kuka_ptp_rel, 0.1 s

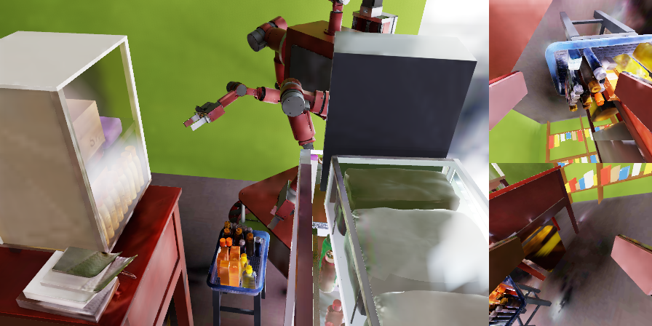R joints 71 -79 -71 -126 30 42 6, 386 -417 664, 94 0 -35, -11 -94 -31, 92. L joints -12 126 84 -119 -5 47 13, 305 92 454, 42 -21 -88, 68 71 16, 92. Camera 1019 955 1481, -46 -69 -56, -83 56 0

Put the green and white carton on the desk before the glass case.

R: GRIP(90.8)
L: PTP_REL {A1 1.87, A2 -0.78, A3 1.55, A4 2.74, A5 0.66, A6 -1.27, A7 -0.03}
L: GRIP(51.9)
